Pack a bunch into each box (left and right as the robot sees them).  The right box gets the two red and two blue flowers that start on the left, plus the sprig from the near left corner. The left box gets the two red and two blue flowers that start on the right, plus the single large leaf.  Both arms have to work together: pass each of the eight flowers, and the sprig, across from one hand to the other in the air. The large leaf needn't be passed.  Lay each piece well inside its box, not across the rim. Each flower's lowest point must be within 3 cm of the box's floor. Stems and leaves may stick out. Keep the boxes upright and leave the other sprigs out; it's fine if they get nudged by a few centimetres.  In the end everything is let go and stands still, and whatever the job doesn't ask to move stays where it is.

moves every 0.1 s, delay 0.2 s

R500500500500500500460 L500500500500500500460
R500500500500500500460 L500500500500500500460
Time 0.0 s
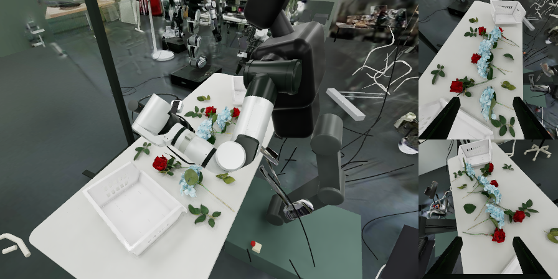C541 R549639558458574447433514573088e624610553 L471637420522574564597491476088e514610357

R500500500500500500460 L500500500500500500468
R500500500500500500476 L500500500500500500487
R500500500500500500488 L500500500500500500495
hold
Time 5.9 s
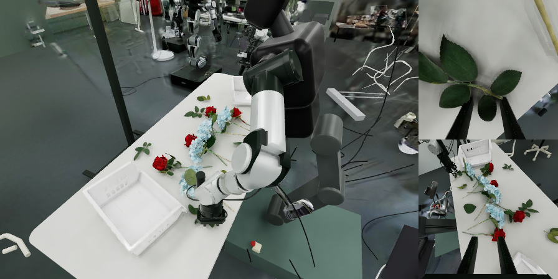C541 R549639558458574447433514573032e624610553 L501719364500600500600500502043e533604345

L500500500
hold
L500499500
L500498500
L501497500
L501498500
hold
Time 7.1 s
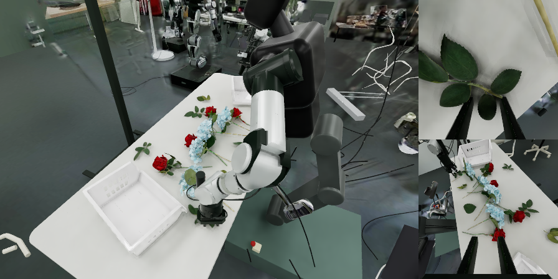C541 R549639558458574447433514573032e624610553 L501718364500600500600500503036e533603345

L500500500500500500486
L500500500500500500486
L500500500500500500486
L500494500
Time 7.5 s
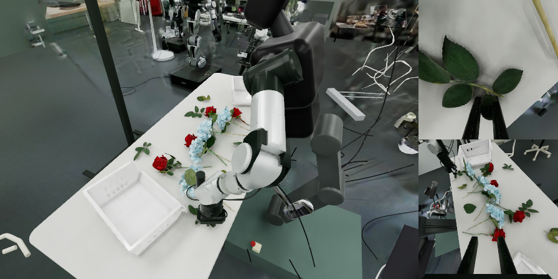C541 R549639558458574447433514573032e624610553 L501718364500600500600500503015e533603345

L500488500
L500476500
L500467500
L500461500
L500458500
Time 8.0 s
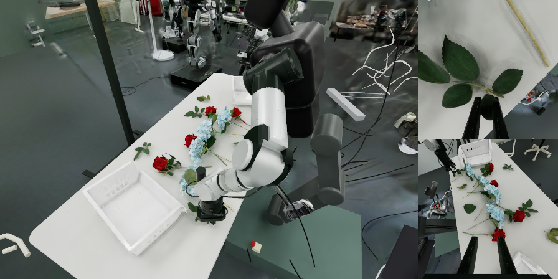C541 R549639558458574447433514573032e624610553 L501711364499600500600501503015e532597343

L501456500
L501456500
L501457500
L500457500
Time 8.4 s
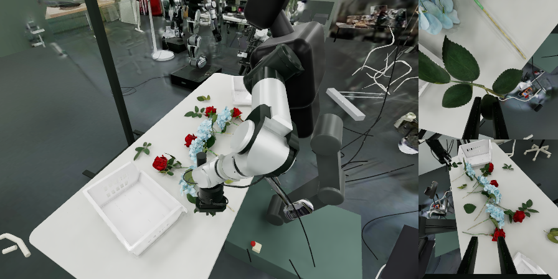C541 R549639558458574447433514573032e624610553 L501694364499600500600501503015e530581339

L501474500
L501492500
hold
hold
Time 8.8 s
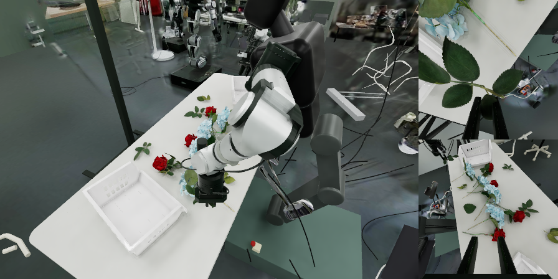C541 R549639558458574447433514573032e624610553 L501681364499600499600501502015e528566338

hold
L498500507502499500490e501503499
L494499526506495502490e506512498
L488497551512492504490e512525497
L485493572517490505490e515537498
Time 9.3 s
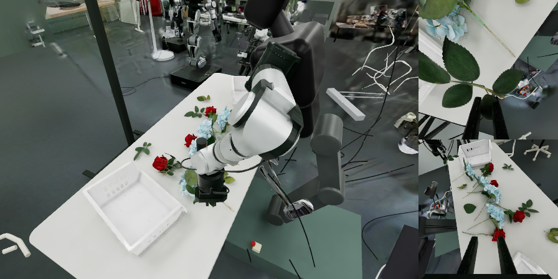C541 R549639558458574447433514573032e624610553 L501680366499600501600501505015e529568338

L483487585520490504490e513546501
L483481590522492504490e509550506
L486476585521494503490e505547510
L491476568517496502490e501539511
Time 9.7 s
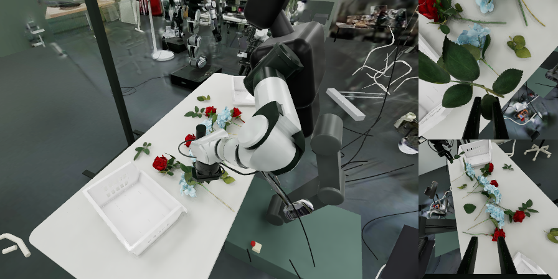C541 R549639558458574447433514573032e624610553 L495677395492597524598503519015e533582338

L495483544511498501490e500525508
L498493519505500501490e500511504
L499498505
hold
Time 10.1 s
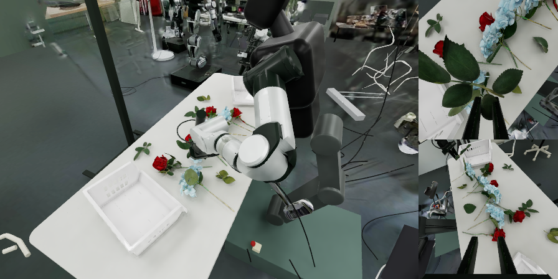C541 R549639558458574447433514573032e624610553 L492669418488590542597501525015e534595341

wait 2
L499501505502499499490e500506502
L497503518505495498490e501520508
L495506536510492495490e501538518
L496505557514491493490e500552530
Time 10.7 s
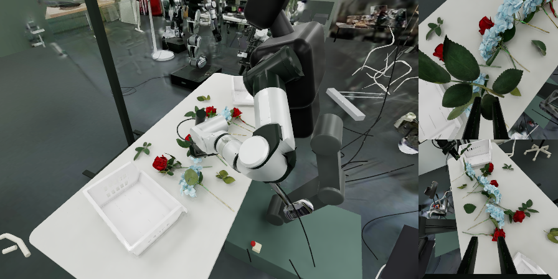C541 R549639558458574447433514573032e624610553 L491669420488589545596500526015e535599343

L499501575517491490490e496558543
L505494590519495489490e491557554
L512487594518499489490e489550560
L518481589516502489490e488539559
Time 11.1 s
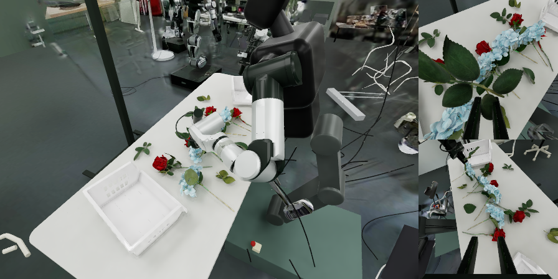C541 R549639558458574447433514573032e624610553 L491670445491579561592483536015e534618356

L519480572512504492490e490527550
L513486545507503495490e493514532
L506495518503501498490e497505513
L501501503
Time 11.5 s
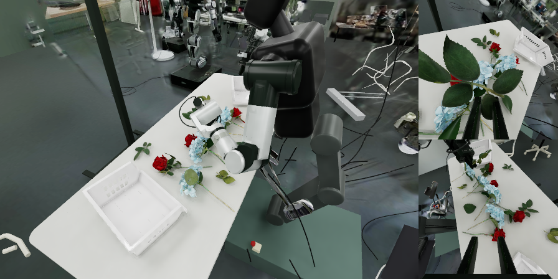C541 R549639558458574447433514573032e624610553 L497663477502565576589464528015e530632376

hold
L500502500
L500502500
hold
R499501499e499501500
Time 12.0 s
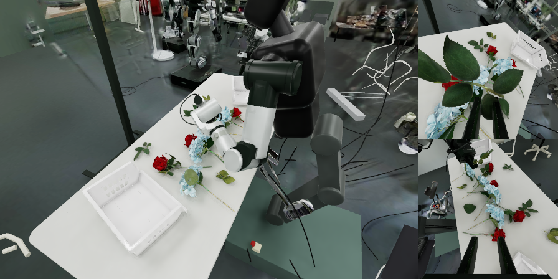C541 R549639558458574447433514573032e624610553 L498662480503564577589463527015e529633379

R496503496499502498500e498503499
R492507491497504496500e495507497
R488510487496506495500e492511495
R484512482494508494500e490514494
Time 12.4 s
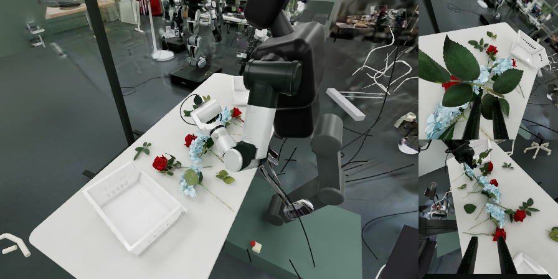C541 R548640557458574447435516574032e623611552 L498662480503564577589463528015e529633379

R480513478494509494500e487516493
R477514474493509493500e484517491
R474512469492510492500e481518490
R471510466492511492500e479518489
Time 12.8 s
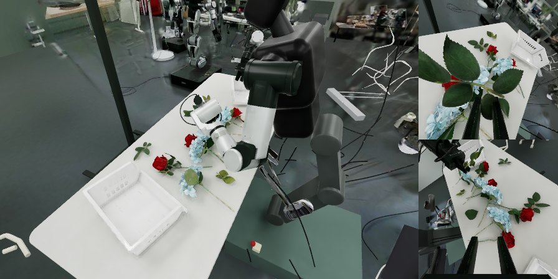C541 R542645550459574447448529580032e619616550 L498662480503564577589463528015e529633379

R469508463493510493500e477518488
R468505460493510493500e476518487
R467501458492511494500e475517486
R467497457492511495500e474515485
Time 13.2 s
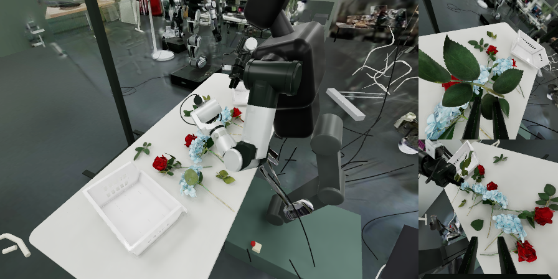C541 R531650536460574446467544584032e611623545 L498662480503564577589463528015e529633379

R468494456492510495500e474513485
R470491456493509496500e474511485
R472489457493508497500e476510485
R475487460493507498500e477508486
